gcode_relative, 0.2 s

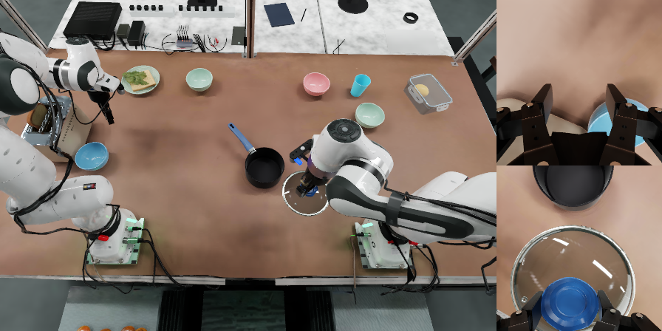R 93 -199 238, 0 0 -100, 64 -77 -1, 63. L 454 630 125, -18 14 -97, -80 -59 6, 58. Camera -218 9 1054, 43 0 -90, 2 -100 1

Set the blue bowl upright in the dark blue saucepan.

T1 G91 G1 X0.0 Y0.0 Z0.0 A0.0 B0.0 C0.0 S21.9
T2 G91 G1 X-17.1 Y21.9 Z-1.7 A-1.2 B1.9 C-4.9 S57.9
